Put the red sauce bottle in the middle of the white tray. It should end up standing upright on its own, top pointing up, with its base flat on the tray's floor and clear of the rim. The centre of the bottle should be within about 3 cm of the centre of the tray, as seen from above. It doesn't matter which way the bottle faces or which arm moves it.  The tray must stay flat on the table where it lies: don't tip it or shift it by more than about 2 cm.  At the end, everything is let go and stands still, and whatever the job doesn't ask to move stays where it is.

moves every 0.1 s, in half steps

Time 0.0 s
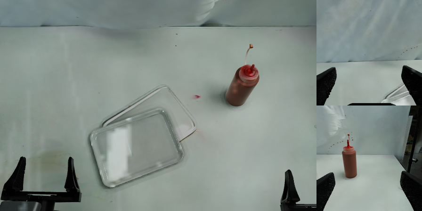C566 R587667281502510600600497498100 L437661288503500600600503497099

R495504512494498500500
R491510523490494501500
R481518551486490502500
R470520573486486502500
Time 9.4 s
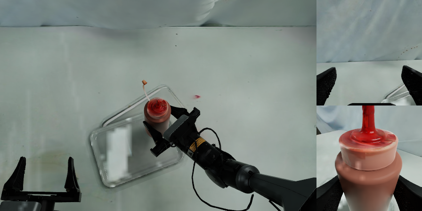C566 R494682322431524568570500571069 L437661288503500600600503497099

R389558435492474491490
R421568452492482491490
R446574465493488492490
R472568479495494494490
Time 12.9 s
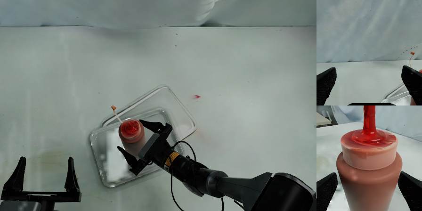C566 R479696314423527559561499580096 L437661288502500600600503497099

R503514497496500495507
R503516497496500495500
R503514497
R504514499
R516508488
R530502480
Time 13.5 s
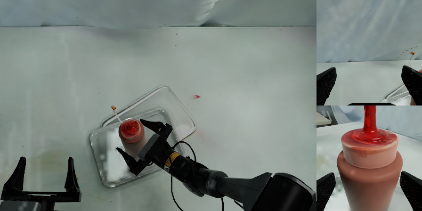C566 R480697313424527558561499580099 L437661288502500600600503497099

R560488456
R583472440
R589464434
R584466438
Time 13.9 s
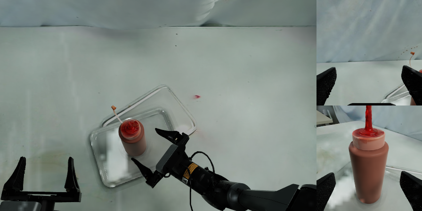C566 R492692304424528558561499580099 L437661288502500600600503497099

R565474452
R548484464
R528494481
R516500488
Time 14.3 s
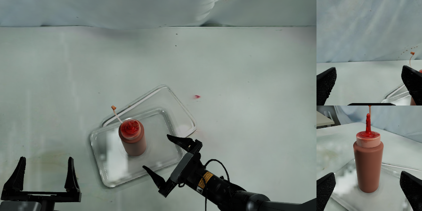C566 R498688299424527558561499580099 L437661288502500600600503497099

R510504494
R509506495
R507506496
R507506496
R507506496
R507506496
R507506496
R507506496
R507506496
R507506496
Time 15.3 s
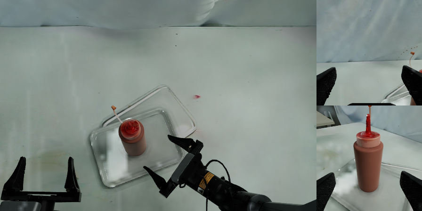C566 R499688299424527558561500580099 L437661288502500600600503497099

R506506498
R504504499
R503504500
R503504500
R503504500
R503504500
R503504500
R503506500
R503506500
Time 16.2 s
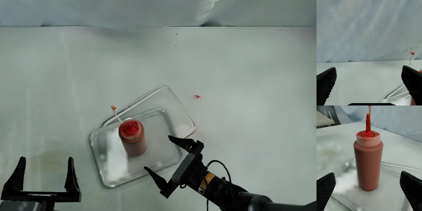C566 R499688298424528558561500580099 L437661288502500600600503497099

R503504500
hold
hold
hold
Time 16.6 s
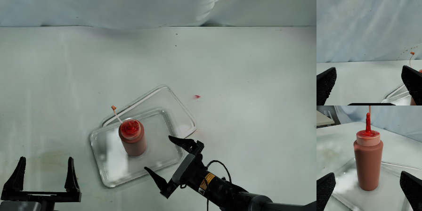C566 R499688298424528558561500580099 L437661288502500600600503497099

hold
hold
hold
hold
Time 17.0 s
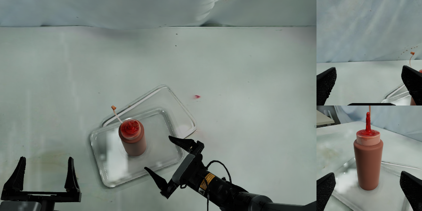C566 R499688298424528558561500580099 L437661288502500600600503497099

hold
hold
hold
hold
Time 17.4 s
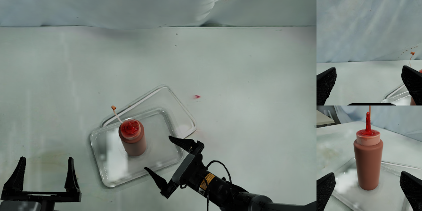C566 R499688298424528558561500580099 L437661288502500600600503497099

done
